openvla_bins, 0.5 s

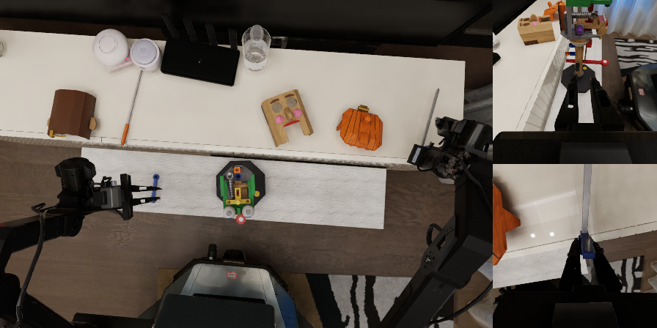R 464 -28 808, 9 -21 97, 95 30 -2, 11. L -211 71 736, 96 -7 26, 9 100 -5, 17. Camera 870, -1 -5 -100

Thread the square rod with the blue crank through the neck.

92 110 106 144 126 82 0 128 128 128 128 128 128 43
